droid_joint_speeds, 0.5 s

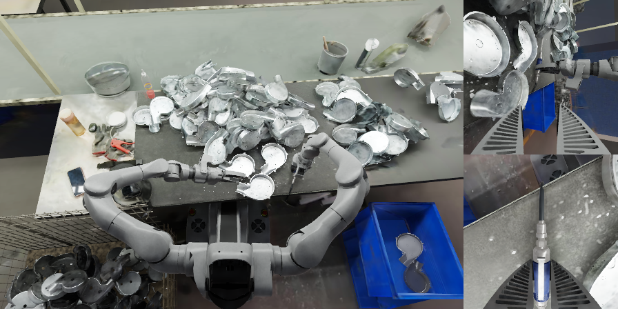R joints 28 -48 -149 -77 -17 41 34, 530 -368 23, 8 -1 -100, 33 94 1, 28. L joints -20 63 135 -115 -149 26 -13, 417 -44 177, 10 -90 -42, -1 -42 91, 59. Camera -107 13 1402, 47 -1 -88, 2 -100 2

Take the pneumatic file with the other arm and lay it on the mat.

[0.52, -0.24, -0.10, -0.48, 0.14, 0.06, 0.30, 1.00, 0.01, 0.00, 0.00, -0.01, 0.00, -0.01, 0.00, 0.50]
